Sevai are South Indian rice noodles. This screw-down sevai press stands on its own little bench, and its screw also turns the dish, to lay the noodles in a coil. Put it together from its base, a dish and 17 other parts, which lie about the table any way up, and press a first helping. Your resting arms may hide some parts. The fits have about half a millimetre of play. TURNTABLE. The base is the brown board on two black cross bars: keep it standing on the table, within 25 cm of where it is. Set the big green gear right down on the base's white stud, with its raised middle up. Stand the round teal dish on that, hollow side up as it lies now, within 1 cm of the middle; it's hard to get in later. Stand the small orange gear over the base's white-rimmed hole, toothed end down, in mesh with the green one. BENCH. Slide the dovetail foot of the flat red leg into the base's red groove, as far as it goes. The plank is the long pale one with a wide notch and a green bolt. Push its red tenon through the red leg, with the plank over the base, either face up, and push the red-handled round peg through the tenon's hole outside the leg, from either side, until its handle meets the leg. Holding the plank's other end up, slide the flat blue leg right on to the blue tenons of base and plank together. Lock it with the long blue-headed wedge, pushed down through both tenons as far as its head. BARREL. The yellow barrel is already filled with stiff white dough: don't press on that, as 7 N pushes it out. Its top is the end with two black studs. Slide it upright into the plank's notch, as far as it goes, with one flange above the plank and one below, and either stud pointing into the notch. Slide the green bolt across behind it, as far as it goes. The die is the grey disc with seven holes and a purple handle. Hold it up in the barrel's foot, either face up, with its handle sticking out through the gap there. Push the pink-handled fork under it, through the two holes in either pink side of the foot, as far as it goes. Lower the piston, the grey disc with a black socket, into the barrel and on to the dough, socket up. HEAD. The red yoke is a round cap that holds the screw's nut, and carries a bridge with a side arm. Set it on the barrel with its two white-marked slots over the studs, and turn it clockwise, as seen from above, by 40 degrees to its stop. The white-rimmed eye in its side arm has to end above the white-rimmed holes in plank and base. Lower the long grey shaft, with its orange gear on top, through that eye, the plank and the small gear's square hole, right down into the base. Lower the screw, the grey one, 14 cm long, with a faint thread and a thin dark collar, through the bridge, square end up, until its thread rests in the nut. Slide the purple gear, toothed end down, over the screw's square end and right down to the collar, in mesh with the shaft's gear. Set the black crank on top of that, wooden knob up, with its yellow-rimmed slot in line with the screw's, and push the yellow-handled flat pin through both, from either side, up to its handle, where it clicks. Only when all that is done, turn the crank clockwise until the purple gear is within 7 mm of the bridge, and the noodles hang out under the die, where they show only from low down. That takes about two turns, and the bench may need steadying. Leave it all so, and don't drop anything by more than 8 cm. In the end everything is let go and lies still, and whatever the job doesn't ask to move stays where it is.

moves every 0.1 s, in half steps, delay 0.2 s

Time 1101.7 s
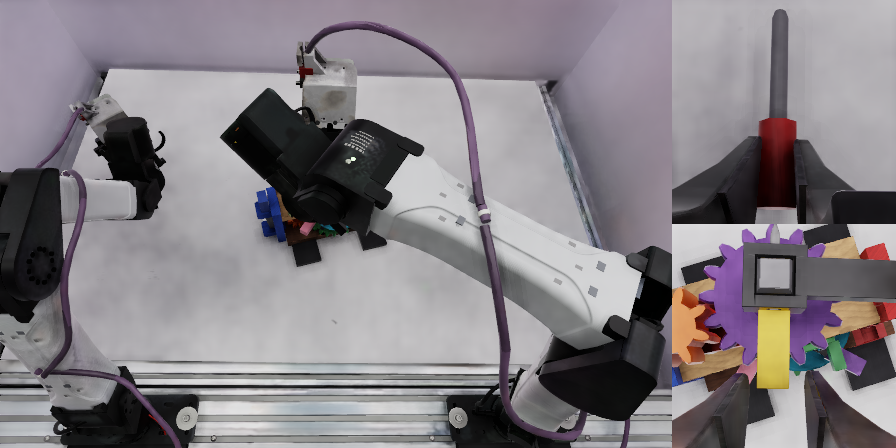C563 R500614335504559581600496498020 L401662373445538575578491562015

R570454507487490505488 L553452454518500491490
R587452509488492501488 L552456450517500492490
R602448512489494497488 L551458448515500492490
R615448515490496494490 L551462446515500492490
